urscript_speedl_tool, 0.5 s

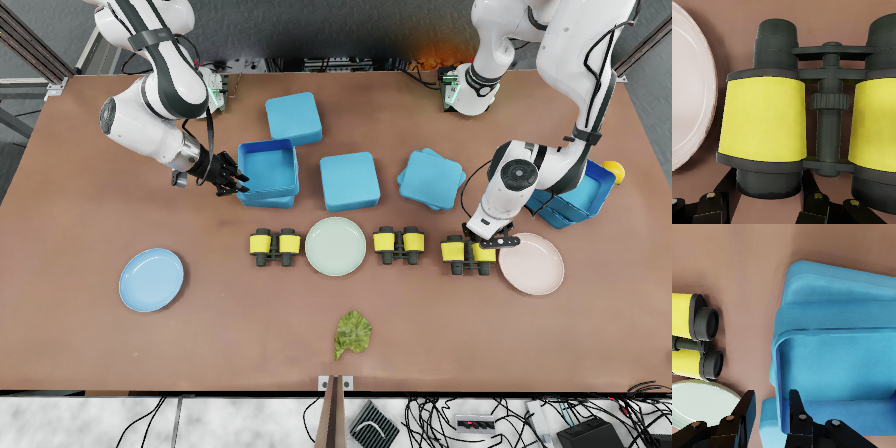R -282 756 394, 46 89 5, -12 0 99, 30. L 449 879 266, 19 98 -11, -98 19 -1, 48. Camera 936, -1 94 33, 100 1 0

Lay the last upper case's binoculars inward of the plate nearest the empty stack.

speedl(in_tool([0.001, -0.002, 0.002, 0.00, 0.00, 0.00]), a=5) # right
rq_move(168) # right
speedl(in_tool([-0.003, 0.004, 0.032, 0.00, 0.00, 0.00]), a=5) # left
rq_move(233) # left
